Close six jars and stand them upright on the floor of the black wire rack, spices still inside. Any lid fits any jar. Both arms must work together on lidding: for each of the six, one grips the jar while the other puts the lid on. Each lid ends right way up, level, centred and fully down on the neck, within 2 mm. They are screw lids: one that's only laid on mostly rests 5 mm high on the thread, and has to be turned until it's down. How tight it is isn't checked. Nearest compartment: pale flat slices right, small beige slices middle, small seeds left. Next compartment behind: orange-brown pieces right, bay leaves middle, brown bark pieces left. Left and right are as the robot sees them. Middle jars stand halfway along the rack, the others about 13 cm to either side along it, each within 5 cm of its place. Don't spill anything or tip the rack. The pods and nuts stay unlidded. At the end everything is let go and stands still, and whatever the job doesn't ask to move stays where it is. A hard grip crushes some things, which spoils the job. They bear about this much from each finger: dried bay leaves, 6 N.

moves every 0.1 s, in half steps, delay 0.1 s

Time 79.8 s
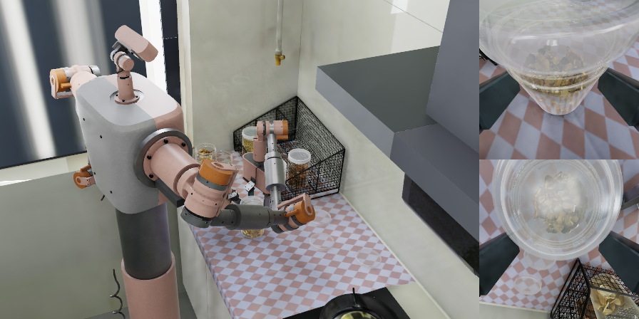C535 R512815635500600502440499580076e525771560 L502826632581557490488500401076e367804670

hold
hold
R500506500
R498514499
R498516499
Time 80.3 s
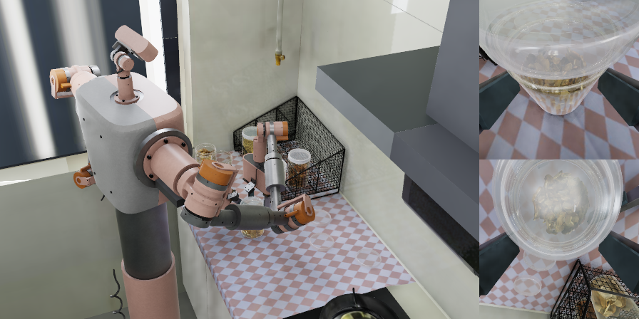C535 R512816635500600502440499580076e525772559 L502826632581557490488500401076e367804670

R500514500
R500510500
R498506499
R498504499
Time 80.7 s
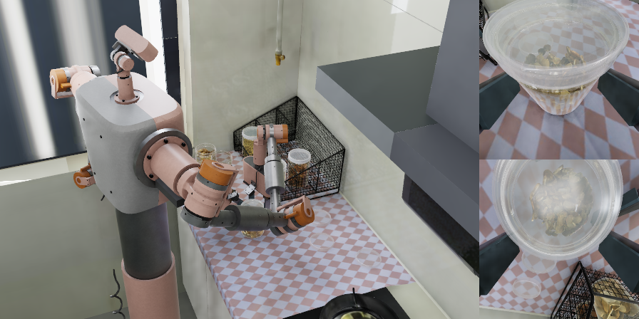C535 R512818635501600502440499580076e524773559 L502826632581557490488500401076e367804670

R501504498
hold
Re490506503
R500502497500516500500e484510501
R502502494500534500500
R503502492499536502500
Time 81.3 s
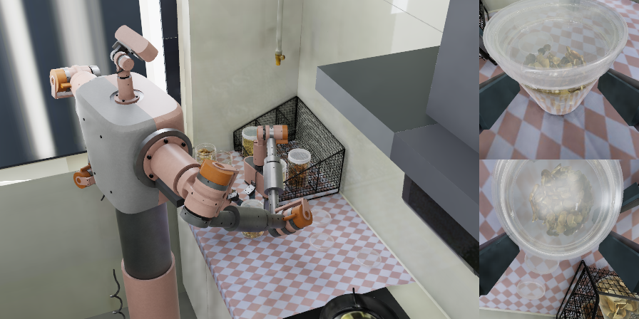C535 R513819635501600502448499585076e523774558 L502826632581557490488500401076e367804670

R500500493499534502500
R500502493500534500500
R500504493500536500500
R499502492500536500500
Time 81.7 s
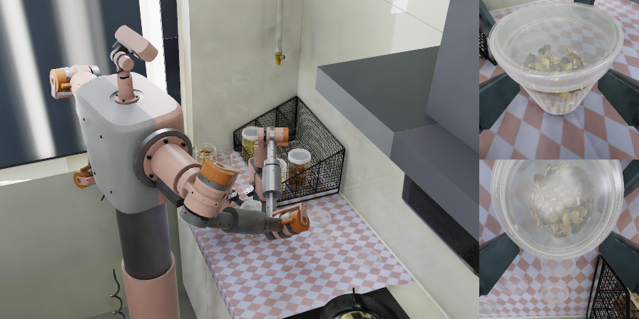C535 R514819633502600501473500596076e520777557 L502826632581557490488500401076e367804670

R499502492500534500500
R499502492500536500500
R499502492499534502500
R498500496499518502500e505500496
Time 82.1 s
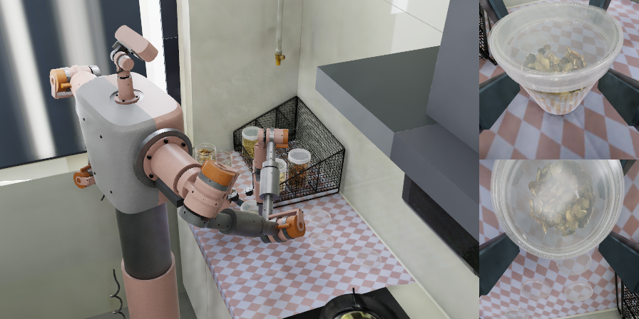C535 R514819631502600500500500600076e517779557 L502826632581557490488500401076e367804670

R498500496500518500500e508498496
R499500494500524500500
R498502496502522501500
R498502496502520501500
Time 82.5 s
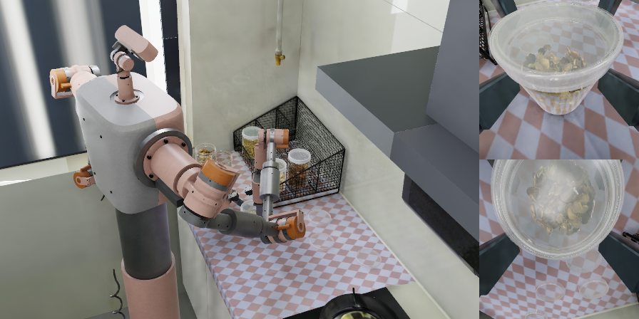C535 R514819630502600500517500599076e517779556 L502826632581557490488500401076e367804670

R498500496500520500500
R498500496500520500500
R497500498500516500500e508498496
R497502498500516500500e511496495
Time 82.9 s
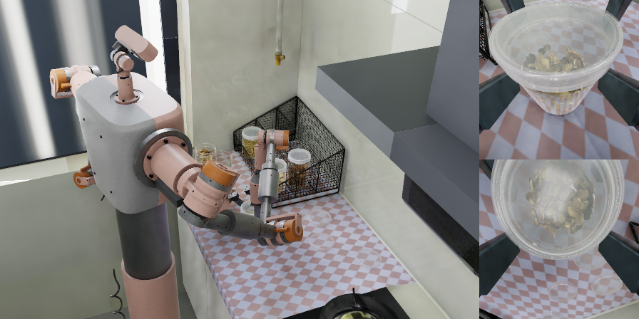C535 R514819629502600500531500595076e516781556 L502826632581557490488500401076e367804670

R498502496500518500500
R496502495500520500500
R497502498500516500500
R497500498500516500500
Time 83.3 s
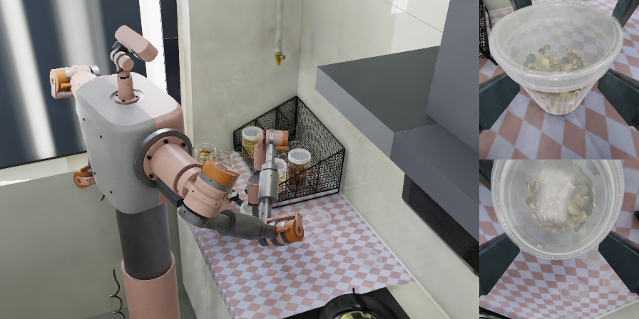C535 R513819628502600499544500590076e516781555 L502826632581557490489500401076e367804670

R495500497502520501500e505500496
R495500497502520501500e506500495
R498502496500514500500
R498502499500508500500
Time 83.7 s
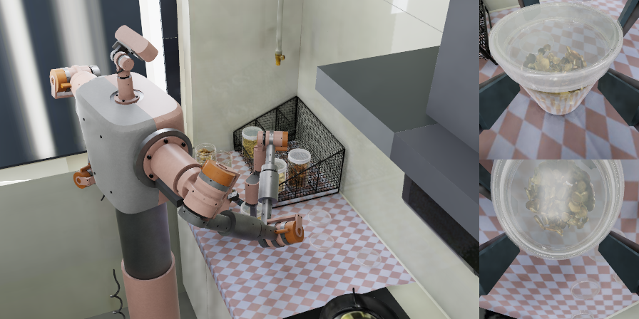C535 R513819627502600499556499583076e516781554 L502826632581557490488500401076e367804670

hold
hold
hold
R500500500
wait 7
R500500500500500500514
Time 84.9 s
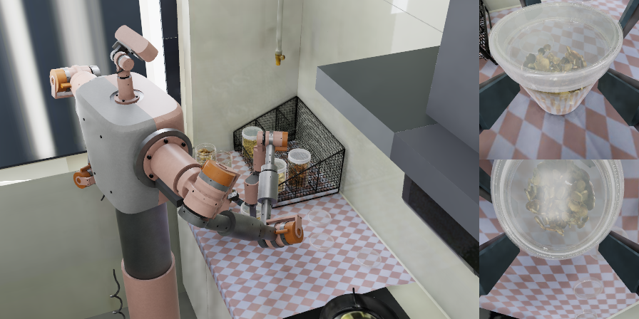C535 R513820627502600499558499582076e516781554 L502826632581557490488500401076e367804670

hold
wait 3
R508498496
R514498490
R513484492 Le487500469
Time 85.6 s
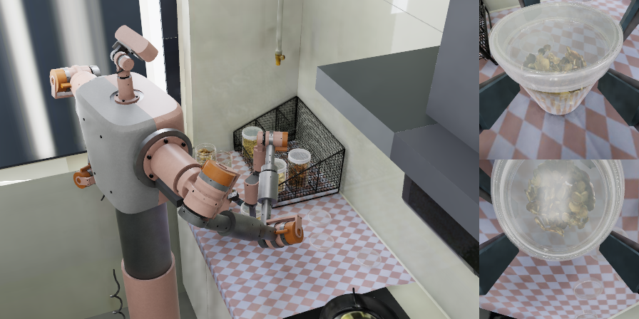C535 R513820627502600499558500582078e516781554 L502826632581557490488500401076e367804669

R513468495 Le485500462
R522468501
R530474502501504498500e530478502
R558508511501510498500e533482494 L499484504
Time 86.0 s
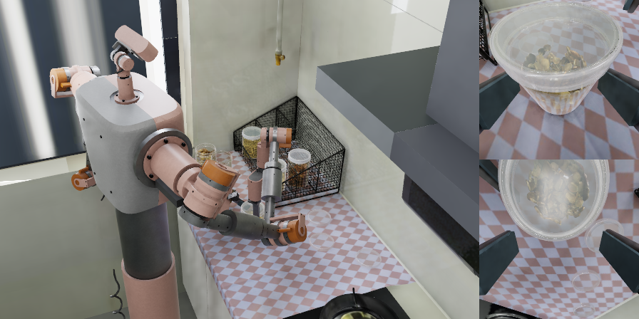C535 R516815626502600499558500581078e519779554 L502826632581557490488500401076e366804666

R586538521502512501500 L500466507e497498469
R593552521500514503500 L506440533501494498500e508498474
R592554523500516500500 L512420560498490499500
R581548520500514500500 L514414581501488498500
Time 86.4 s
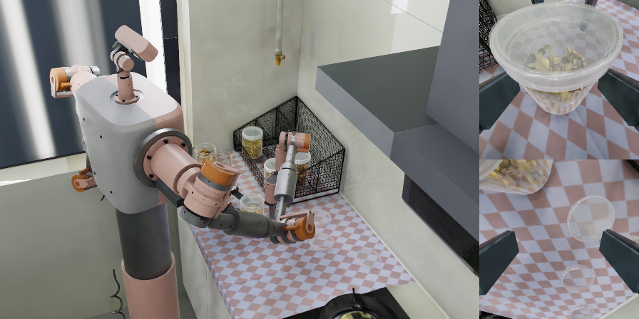C535 R532823630501600500565499576078e524776553 L502818636581558492491500400076e368804664

R572542516500512500500 L517412590500486497500
R550528513500508500500 L518414593500486497500
R530518509499504502500 L517412595501486498500
R514506505 L517412595500486500500e567486547
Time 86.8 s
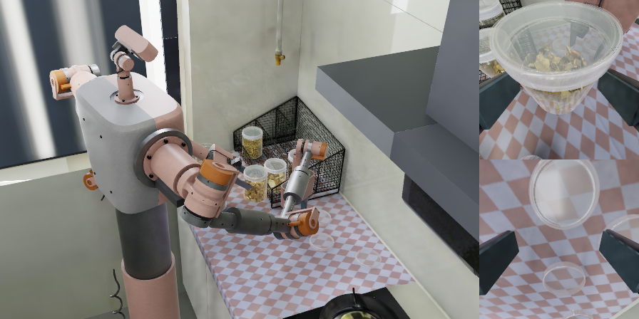C535 R546831633501600500570500571078e527773555 L505801655582558501501500400076e377803669

L517410595500486497500e571482562
L517412595502488497500
L517414595503488500500
L516428592501486498500e561466570
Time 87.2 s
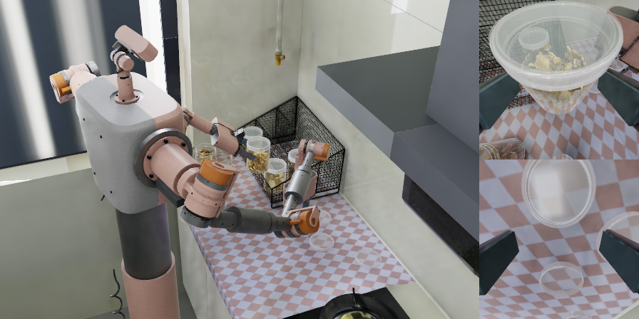C535 R547831633501600499571500571078e527773555 L508783675581558509511500401076e391799681

L517442590500486497500e545466583
Re492506501 L515490591503490500500
Re490506500 L512528587503488500500
L509570585500488503500
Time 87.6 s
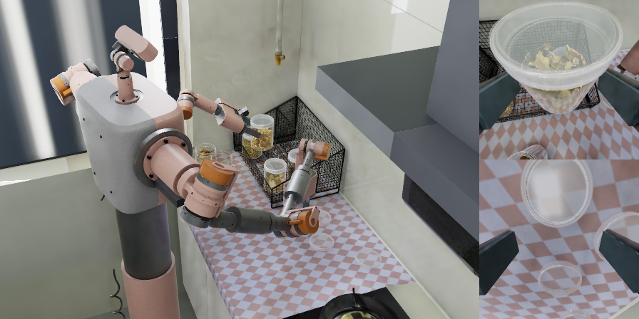C535 R547831633501600500570500571078e527773556 L512775693581556517521499402076e397793694

L509590582500488503500e442510530
L507590573502490501500e447508527
L507580563502492501500
L503556544502494501500
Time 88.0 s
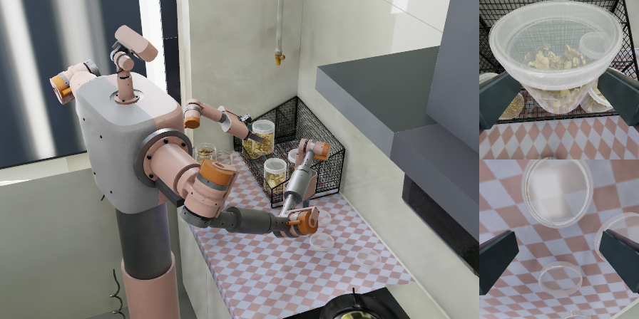C535 R547831633501600500571500571078e526773556 L514792709579557524530500404076e388795699

L499536526502496501500
L499516512
L498508503
hold
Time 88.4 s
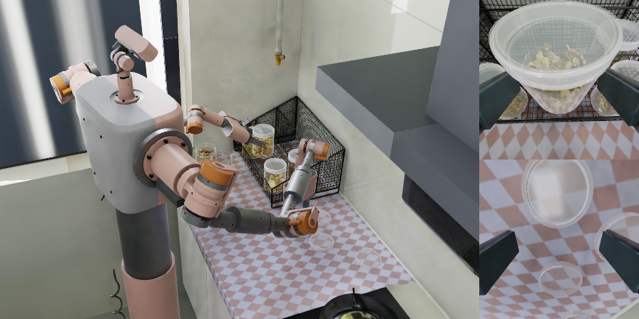C535 R547831633501600500571500571078e526773556 L515798714578557526532500405076e385796699

hold
hold
hold
hold
hold
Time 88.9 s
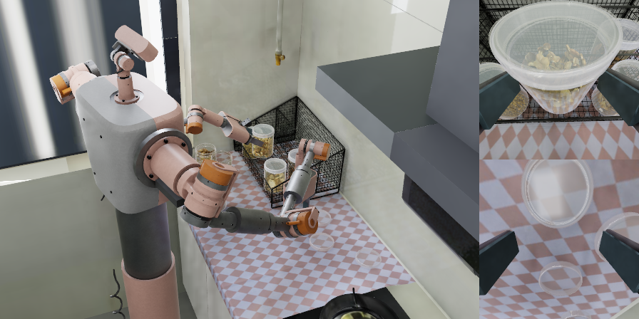C535 R547831633501600500571500571078e526773556 L515798714577557526532500405076e385796699

hold
hold
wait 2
R498518499 L502508501
R498534499 L502518501
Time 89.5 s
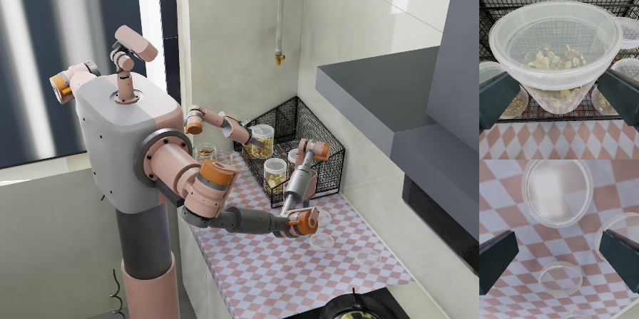C535 R547831633501600500571500571078e526773556 L515799714578557526532500405076e385796698

R498550499 L502542501
R497560500 L502562501
R492546504 L500572500
R486526510 L497572500
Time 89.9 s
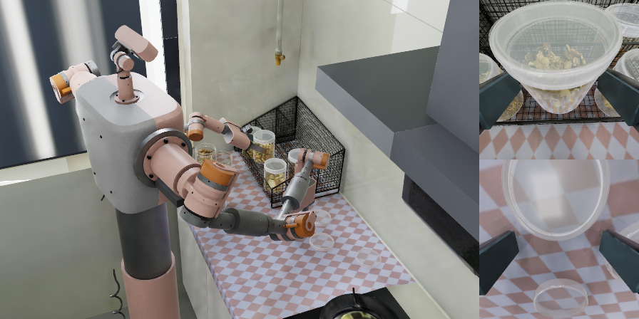C535 R546841634500600500571500571078e524775555 L516807714578557526532500405076e382797696

R488512511 L497556500
R491506509 L497540500
R495502507 L500524500
R495500507 L500516500
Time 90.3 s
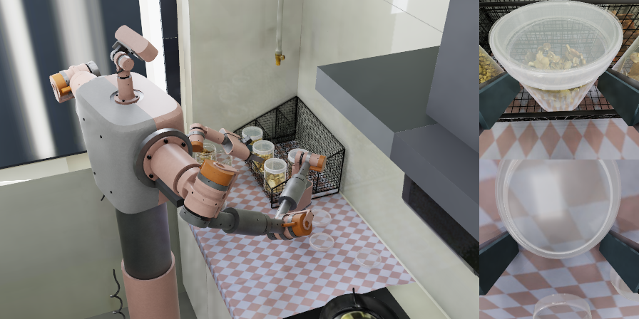C535 R544844635500600500571500571078e522776557 L515818714578557526532500405076e378799694

R498500503500502500494 L499508502
R499500502500502500494
R500500500501500498489
R500500500500500500494
